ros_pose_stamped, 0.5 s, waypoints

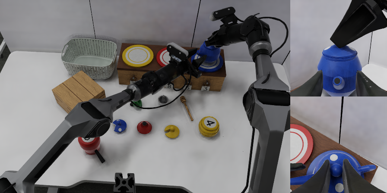R 596 -231 209, 59 38 -71, 54 -84 0, 14. L 555 -186 166, 69 -72 -1, -72 -69 0, 38. Camera -205 -59 891, 61 5 -79, 9 -100 0
right_pose: {position: {x: 0.5957, y: -0.2314, z: 0.2088}, orientation: {x: -0.888, y: -0.260, z: -0.365, w: 0.106}}
right_gripper: {position: 0.0142}
left_pose: {position: {x: 0.5554, y: -0.1859, z: 0.1664}, orientation: {x: 0.654, y: -0.279, z: 0.647, w: 0.275}}
left_gripper: {position: 0.0379}

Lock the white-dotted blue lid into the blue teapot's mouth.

right_pose: {position: {x: 0.5956, y: -0.2306, z: 0.2099}, orientation: {x: -0.895, y: -0.228, z: -0.370, w: 0.097}}
right_gripper: {position: 0.0000}
left_pose: {position: {x: 0.5446, y: -0.1958, z: 0.1660}, orientation: {x: 0.653, y: -0.278, z: 0.648, w: 0.277}}
left_gripper: {position: 0.0365}
